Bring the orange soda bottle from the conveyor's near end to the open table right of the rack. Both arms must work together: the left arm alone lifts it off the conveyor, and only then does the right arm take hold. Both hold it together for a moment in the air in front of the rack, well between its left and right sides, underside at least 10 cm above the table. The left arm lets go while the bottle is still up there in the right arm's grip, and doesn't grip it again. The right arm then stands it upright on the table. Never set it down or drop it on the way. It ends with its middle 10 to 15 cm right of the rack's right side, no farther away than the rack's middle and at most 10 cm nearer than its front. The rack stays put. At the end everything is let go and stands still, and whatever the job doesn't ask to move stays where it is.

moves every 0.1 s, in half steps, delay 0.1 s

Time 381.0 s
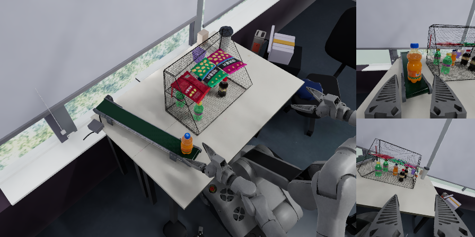C555 R667775479441536573566469569119e747737336 L523801413437527572575499566119e602746276

L449508552
L461504539
L473500527
L485500514
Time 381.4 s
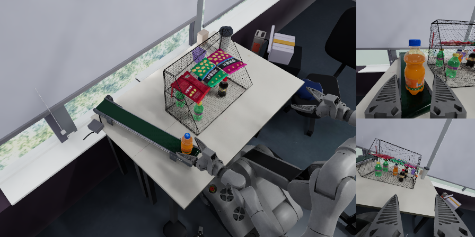C555 R667775479441536573566469569119e747737336 L514804422436527572575499566119e596752284

L495500504
hold
hold
hold
L500502500500500500460
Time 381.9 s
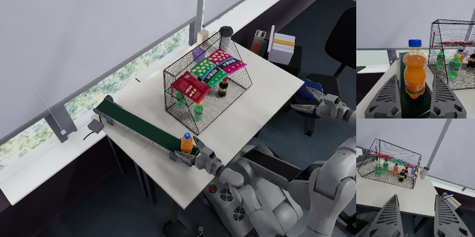C555 R667775479441536573566469569119e747737336 L513803423436526572575499566119e596753286

L500502500500500500460
L500502500500500500460
L500500500500500500463
L500500500500500500468
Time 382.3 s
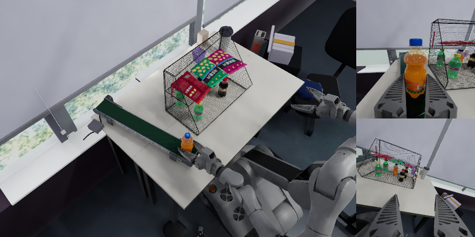C555 R667775479441536573566469569119e747737336 L513804423436527572575499566070e596753286

L500500500500500500469
L500500500500500500470
hold
L509478494
L516456489
L543428492502510501490
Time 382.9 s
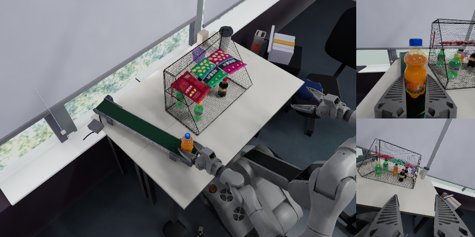C555 R667775479441536573566469569119e747737336 L513802421436527572575499567069e596751284

L565414496502520501490
L593436512500528500490
L613460526498530499490
R486496495499496502500 L615480540500532500490
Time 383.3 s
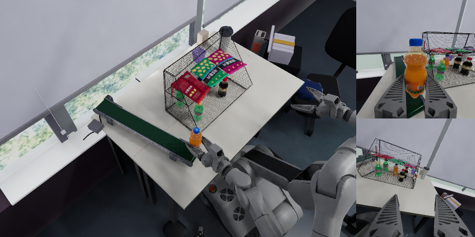C555 R667775479441536573566469569119e747738336 L526789422446527580583499556069e596742276

R472492491498492503500 L611488552502534501490
R449484485495484506500 L605488560502536501490
R434478481493478510500 L600482567503536502490
R433474483492474511500 L596480571503536502490
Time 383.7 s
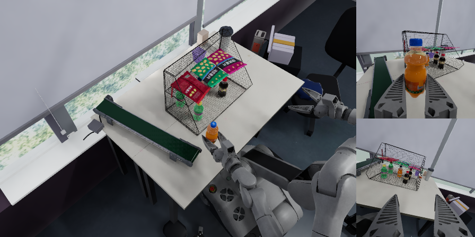C555 R660774476434536566561473575119e747742340 L548789432467528590594498535069e593738276

R433474483492472511500 L589482571502538504490
R433474486492472511500 L583488569502536504490
R435474487493474512500 L582490571502536501490
R436478490493474512500 L580486574503536502490
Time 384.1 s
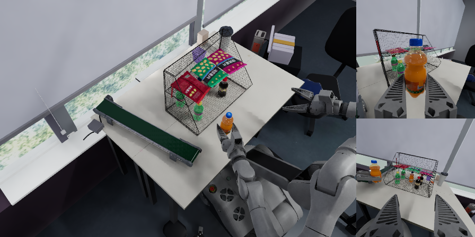C555 R646770471420535549546483587119e745756353 L568789446493527596600498508069e584739283

R438482489492472511500 L575484573502534504490
R434482491492472511500 L574482575502532504490
R432480492492474511500 L572480578504530505490
R430484493492474511500 L567478577504526505490
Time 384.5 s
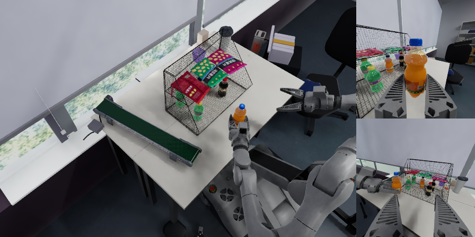C555 R633767468409530529529493596119e740769370 L588790460517528594599497483069e576743296

R429488495494476511500 L566476579505524504490
R441494499497482508500 L553478566505518504490
R454498501496488505500 L535478553505512504490
R474498501498494503500 L516484529503506502490
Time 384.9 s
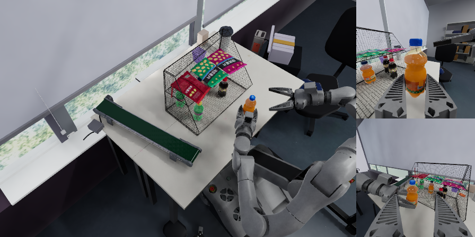C555 R621766467404526515515499599119e735775384 L602788472532527591595498468069e572749309

R491498498 L500490513
R498498496 L498496503
R498498496
R497498498
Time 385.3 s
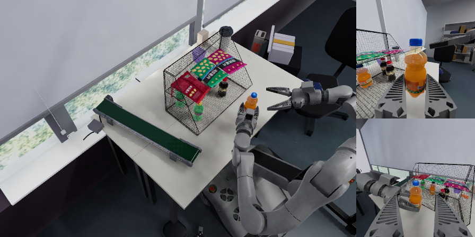C555 R619765467404525513514500599119e733776387 L603787475533527591594499466069e572750312

R497498498
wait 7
R480508503
R460514507
R444518518
R433520520
